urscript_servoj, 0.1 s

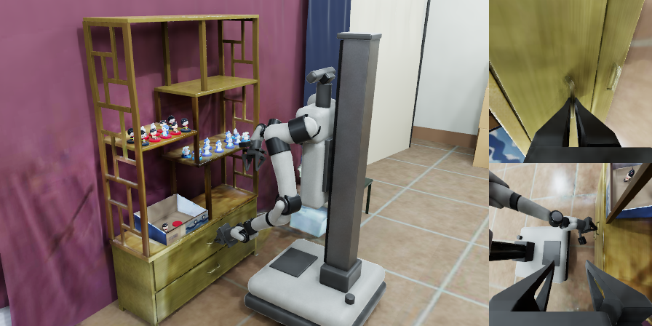R joints -6 37 -31 -145 -35 59 -99, 327 -12 403, -20 55 -81, 98 5 -21, 53. L joints 23 17 -15 -84 -79 11 0, 406 163 81, 82 -2 -57, -57 1 -82, 7. Camera -720 1542 1115, 54 -77 -34, -82 -57 0
servoj([-0.0968, 0.6523, -0.5339, -2.5339, -0.6189, 1.0306, -1.7293]) # right
rq_move(105) # right
servoj([0.4097, 0.3027, -0.2547, -1.4723, -1.3875, 0.1929, 0.0086]) # left
rq_move(235) # left

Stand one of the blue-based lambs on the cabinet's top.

servoj([-0.5552, 0.7082, -0.8333, -2.4715, -0.6609, 1.3175, -1.7352]) # right
rq_move(107) # right
servoj([0.3847, 0.2867, -0.2527, -1.4472, -1.3901, 0.1912, -0.0058]) # left
rq_move(255) # left
